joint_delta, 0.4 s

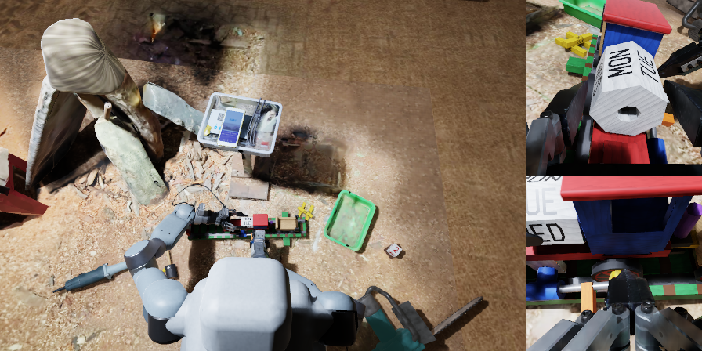R joints -61 69 -35 99 51 -15 63, 348 -4 116, 66 2 -75, 5 -100 1, 0. L joints 32 -56 37 -44 -49 -26 70, 396 64 140, -2 -96 -28, -97 -5 24, 63. Camera 25 -30 1568, 40 1 -92, 3 -100 0

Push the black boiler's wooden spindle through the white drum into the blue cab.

L494555493476494495541510
